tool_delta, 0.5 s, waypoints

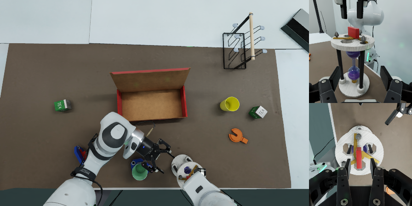R 170 631 -211, 1 100 -1, 8 1 100, 40. L 80 726 -171, 78 16 -60, -61 -3 -79, 77. Camera 882, 2 99 15, 100 -2 0

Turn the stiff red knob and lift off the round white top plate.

R495495504499502495501 L502480501501505503499
